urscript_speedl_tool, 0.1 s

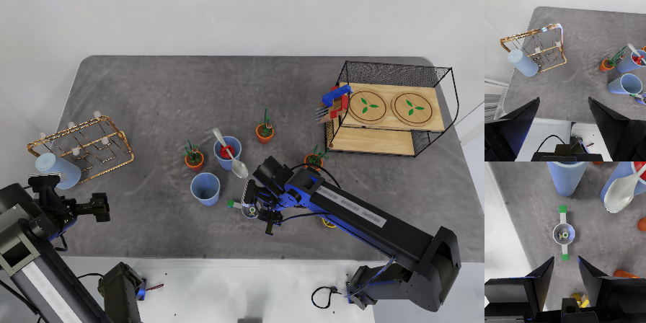R 66 777 216, -21 97 9, 30 -2 95, 41. L -367 640 189, -5 82 57, 100 0 9, 90. Camera 887, -1 91 41, 100 1 0

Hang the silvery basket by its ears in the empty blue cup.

speedl(in_tool([-0.053, -0.004, 0.023, 0.00, 0.00, 0.00]), a=5) # right
rq_move(141) # right
speedl(in_tool([0.000, 0.000, 0.000, 0.00, 0.00, 0.00]), a=5) # left
rq_move(10) # left
